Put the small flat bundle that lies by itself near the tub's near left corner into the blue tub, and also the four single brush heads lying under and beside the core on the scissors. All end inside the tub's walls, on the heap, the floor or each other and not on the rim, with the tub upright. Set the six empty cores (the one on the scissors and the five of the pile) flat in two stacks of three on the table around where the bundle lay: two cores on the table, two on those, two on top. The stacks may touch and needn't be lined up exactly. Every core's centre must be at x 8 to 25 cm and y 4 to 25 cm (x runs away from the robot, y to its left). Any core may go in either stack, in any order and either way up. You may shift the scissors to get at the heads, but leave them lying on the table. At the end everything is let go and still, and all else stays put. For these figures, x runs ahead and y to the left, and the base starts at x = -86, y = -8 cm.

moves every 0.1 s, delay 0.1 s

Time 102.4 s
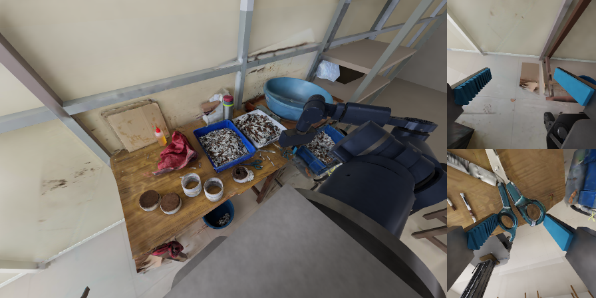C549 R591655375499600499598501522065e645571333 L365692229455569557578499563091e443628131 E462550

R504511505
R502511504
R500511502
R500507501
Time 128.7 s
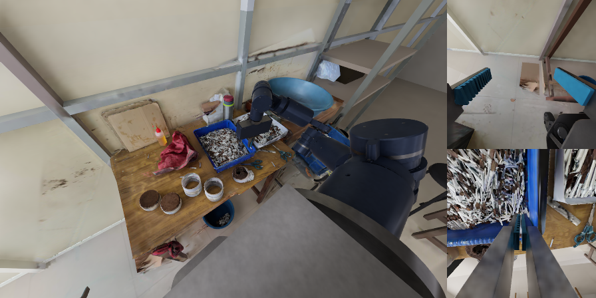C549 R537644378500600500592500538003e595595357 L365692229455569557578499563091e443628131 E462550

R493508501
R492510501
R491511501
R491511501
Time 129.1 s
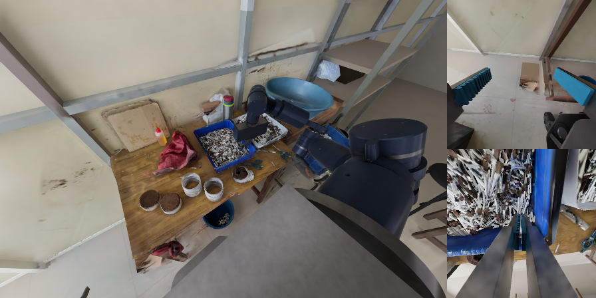C549 R533648379500600500592500538003e593596357 L365692229455569557578499563091e443628131 E462550

R491510501
R492509500
R496504500500500501514
R499501500500500501514
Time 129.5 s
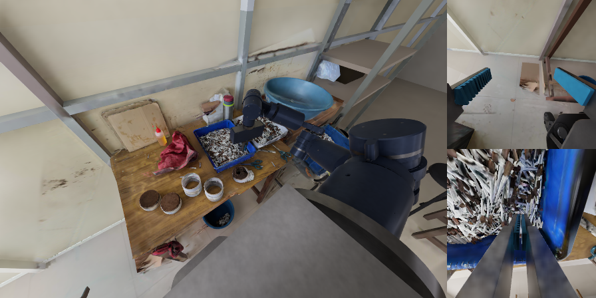C549 R530652379500600500592500538007e591597356 L365692229455569557578499563091e443628131 E462550

R500500500500500500505
hold
hold
hold
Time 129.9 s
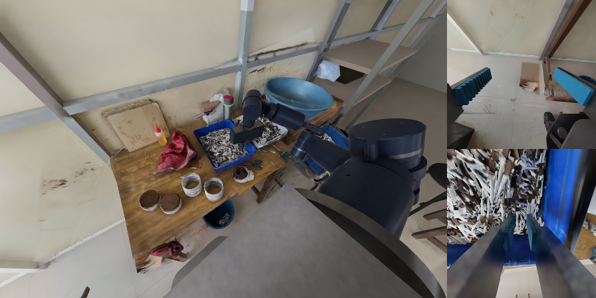C549 R530652379500600500592500538016e591597356 L365692229455569557578499563091e443628131 E462550

R505491498
R510481496
R520477491
R529476486e521498496
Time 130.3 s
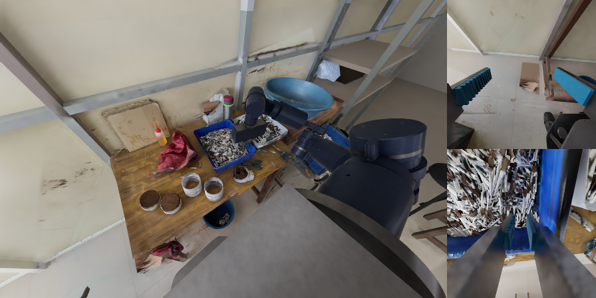C549 R533647377500600500592500539016e593596357 L365692229455569557578499563091e443628131 E462550

R534476484e525496496
R534476483
R534476484
R533476484
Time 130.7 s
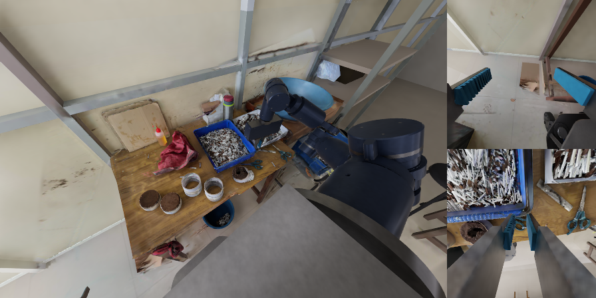C549 R547637371500600500592500539016e603594355 L365692229455569557578499563091e443628131 E462550

R519486491e519487499
R505497498e509490501
hold
hold
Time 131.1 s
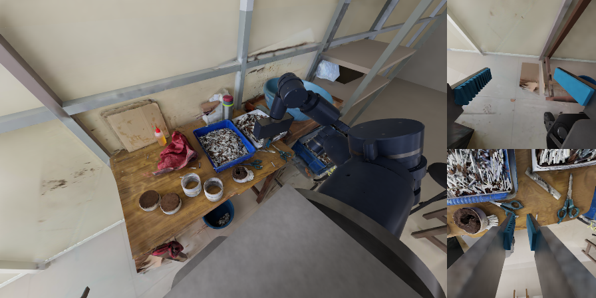C549 R554632368500600500592500539016e610591354 L365692229455569557578499563091e443628131 E462550

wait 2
R502504499e503501498
R507515496499502500500e513505491
R514528492498504501500e524507482
R521536489499504501500e534506475
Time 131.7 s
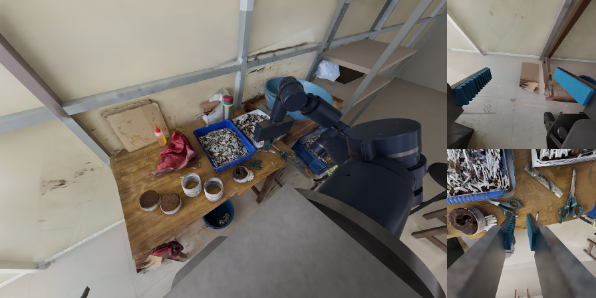C549 R556637366499600499593501537016e614592352 L365692229455569557578499563091e443628131 E462550

R526538487500504500500e537502471
R528535487500503499500e536496472
R527528488e532491475
R523520490501500498500e525490481
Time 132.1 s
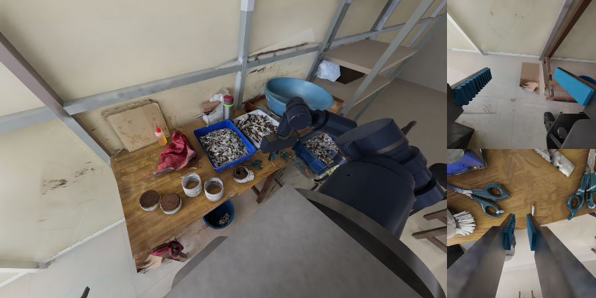C549 R566652361499600499595502532016e628592341 L365692229455569557578499563091e443628131 E462550

R515512493e515493488
R506505497e506497495
hold
hold
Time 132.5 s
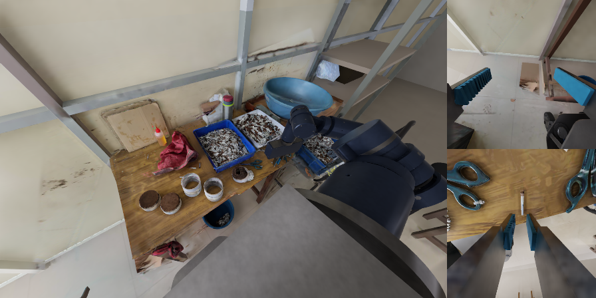C549 R571656359500600499595500532016e634590337 L365692229455569557578499563091e443628131 E462550

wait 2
R500505503500500500507
R499510507500499500507
R499511508
R500507505
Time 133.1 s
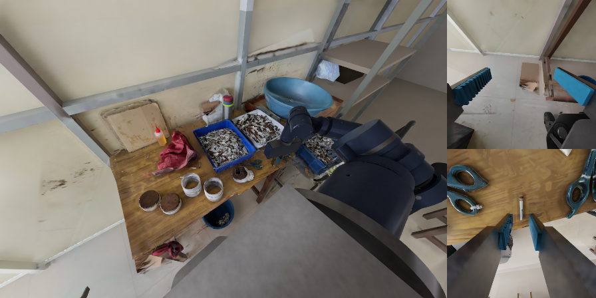C549 R571659361500600500595500533023e634591336 L365692229455569557578499563091e443628131 E462550

R500509502
R500512501
R500509501
R500505500
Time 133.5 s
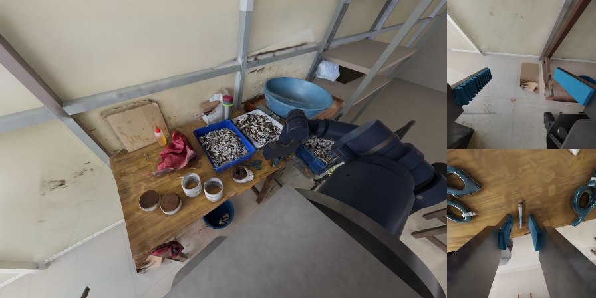C549 R571662362500600500595500533023e634592336 L365692229455569557578499563091e443628131 E462550

R500502500500500500476
R500500500500500500476
R501500500500500500492
hold
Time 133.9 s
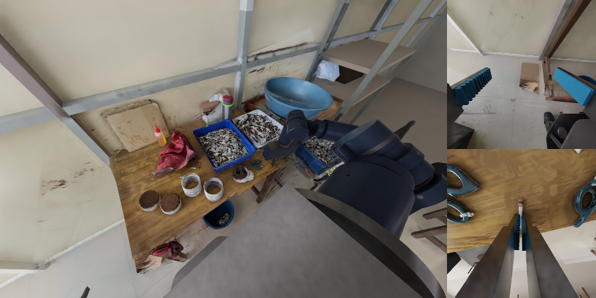C549 R571663362500600500594500533003e634592336 L365692229455569557578499563091e443628131 E462550

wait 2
R499485500
R500470500
R485465507
R470465513
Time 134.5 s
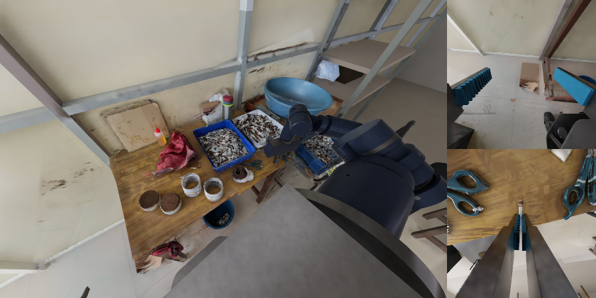C549 R570655362500600500594500533003e631591339 L365692229455569557578499563091e443628131 E462550

R461466517
R458469518
R457470518
R457469518
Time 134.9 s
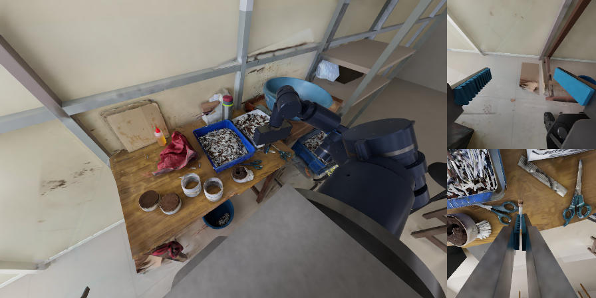C549 R554641369500600500594500533003e613594351 L365692229455569557578499563091e443628131 E462550

R475481510
R493494503
hold
hold
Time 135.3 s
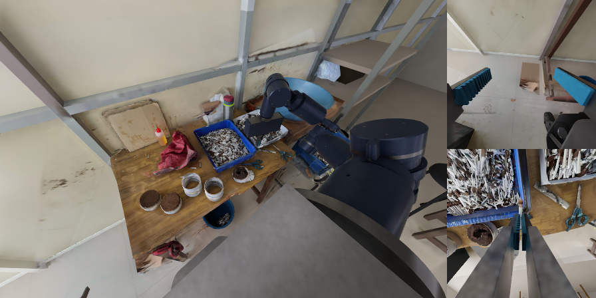C549 R545635373500600500594500533003e602592357 L365692229455569557578499563091e443628131 E462550

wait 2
R496505501
R492509503
R491510504
R493508503
R492508503
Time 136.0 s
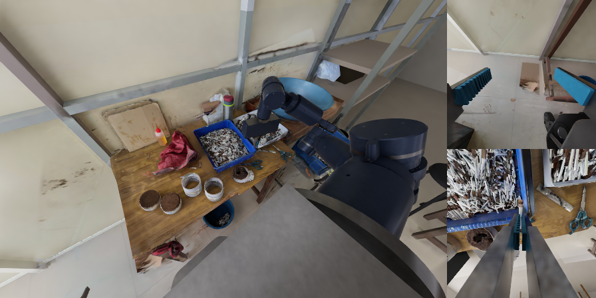C549 R543638374500600500594500533003e600593357 L365692229455569557578499563091e443628131 E462550

R491510504
R491510504
R491510504
R490510503
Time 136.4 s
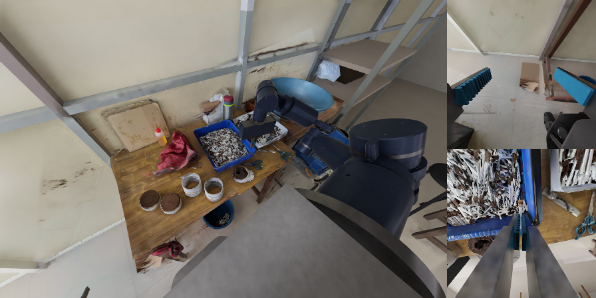C549 R539642375500600500594500533003e598594357 L365692229455569557578499563091e443628131 E462550

R491510503
R494506502
R494506502
R492509504
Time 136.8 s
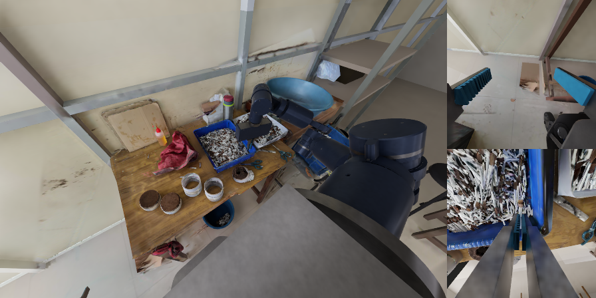C549 R536646376500600500594500533003e595595357 L365692229455569557578499563091e443628131 E462550

R491510504
R491510503
R491510504
R490510504
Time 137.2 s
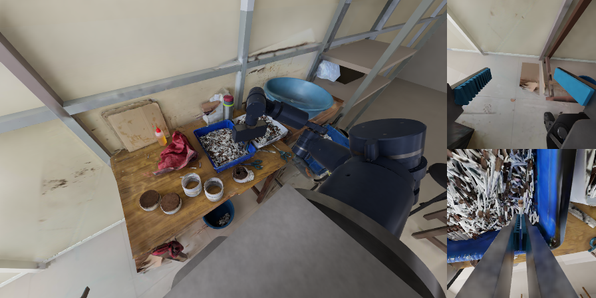C549 R532650378500600500594500533003e593596357 L365692229455569557578499563091e443628131 E462550

R493506502
R498502501500500500514
R500500500500500500513
R500500500500500500505
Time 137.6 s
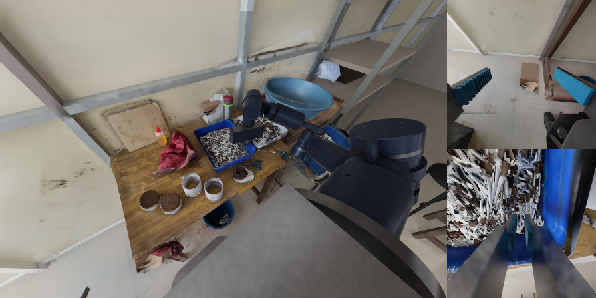C549 R530652379500600500594500533013e591597357 L365692229455569557578499563091e443628131 E462550

hold
hold
hold
R506490497500500500534
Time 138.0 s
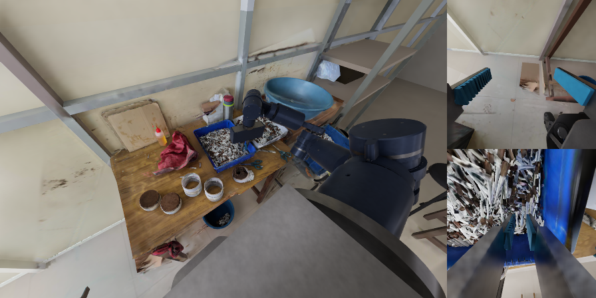C549 R530652379500600500594500533016e591597357 L365692229455569557578499563091e443628131 E462550

R511479493500500500534
R523474487500500500516
R532473482
R536474480500499500500
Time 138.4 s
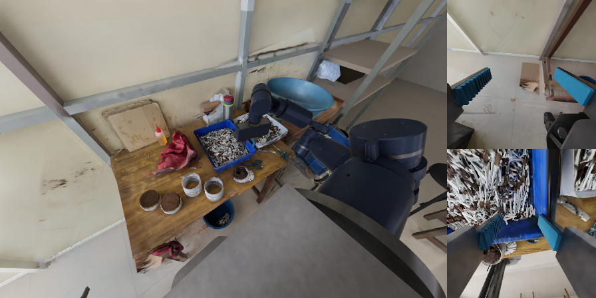C549 R537644375500600500594500533050e596595357 L365692229455569557578499563091e443628131 E462550

R536474479
R536473479
R536473480500499500500
R536474480e536476494
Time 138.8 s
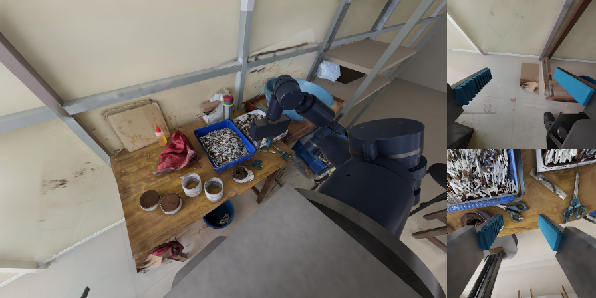C549 R553632366500600500594500534050e609591354 L365692229455569557578499563091e443628131 E462550

R536474480e538471492
R536473480500499500500
R535473480
R520484489
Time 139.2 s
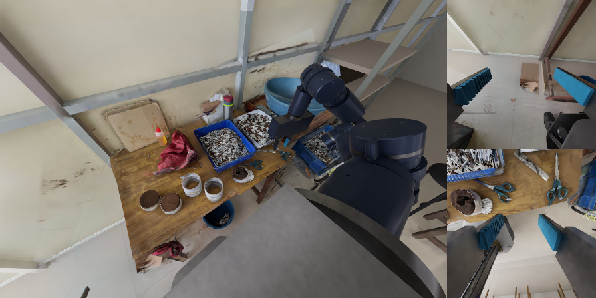C549 R568621357500600499593501536050e622583351 L365692229455569557578499563091e443628131 E462550

R506496497e508490497
Re505493499
hold
hold
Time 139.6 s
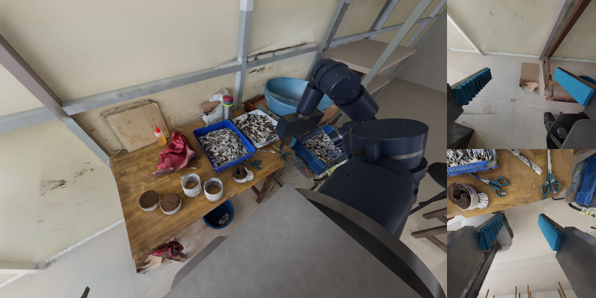C549 R572619356500600500594500535050e627580349 L365692229455569557578499563091e443628131 E462550

hold
hold
hold
hold
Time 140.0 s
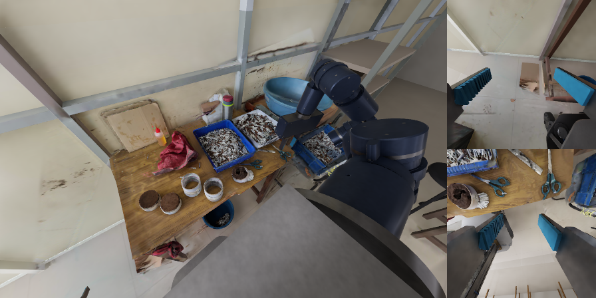C549 R571619355500600500593500536050e627580349 L365692229455569557578499563091e443628131 E462550

hold
hold
hold
hold
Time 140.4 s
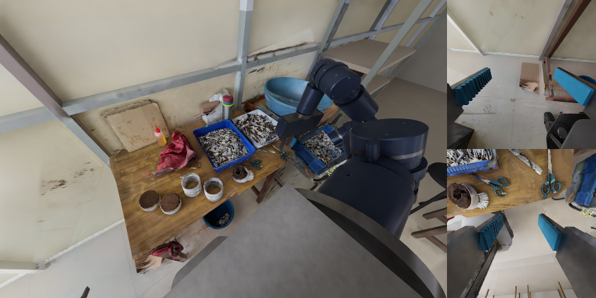C549 R571619355500600500593500536050e627580349 L365692229455569557578499563091e443628131 E462550

hold
hold
hold
hold
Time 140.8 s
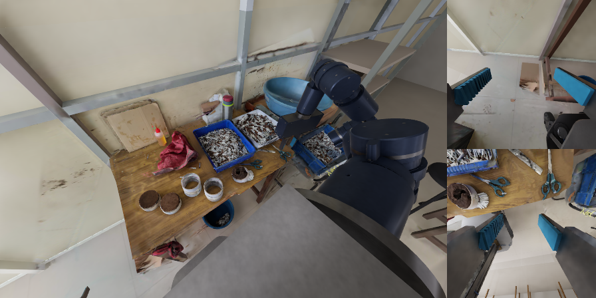C549 R571619355500600500593500536050e627580349 L365692229455569557578499563091e443628131 E462550

done
